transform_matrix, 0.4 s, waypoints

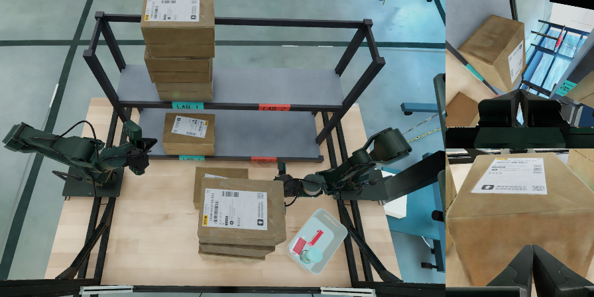R -44 -114 92, 10 96 -27, 99 -10 -1, 0. L 82 259 206, 61 -69 -40, 47 -9 88, 0. Camera -331 45 1028, 43 -2 -90, 0 -100 3
right matrix: 0.037 0.995 0.096 -0.044 0.271 -0.102 0.957 -0.114 0.962 -0.010 -0.273 0.092; gripper: 0.000
left matrix: 0.636 0.472 0.610 0.082 0.723 -0.089 -0.685 0.259 -0.269 0.877 -0.397 0.206; gripper: 0.000

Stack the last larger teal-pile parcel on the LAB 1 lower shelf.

right matrix: 0.041 0.994 0.097 -0.044 0.269 -0.104 0.957 -0.114 0.962 -0.013 -0.272 0.093
left matrix: 0.864 0.248 0.439 -0.013 0.504 -0.390 -0.771 0.168 -0.020 0.887 -0.462 0.120
